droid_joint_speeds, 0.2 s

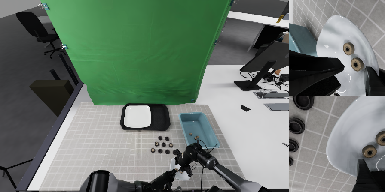R joints 30 72 -42 13 63 94, 143 -161 108, -10 18 -98, -93 -37 2, 29. L joints -88 101 -50 96 22 -26, 106 -124 84, 40 -64 -66, -37 55 -75, 3. Camera -48 33 923, 69 1 -72, 0 -100 -2

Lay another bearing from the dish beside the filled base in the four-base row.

[0.04, 0.01, 0.05, 0.01, -0.07, 0.01, 0.72, 0.00, 0.00, 0.00, 0.00, 0.00, 0.00, 1.00]
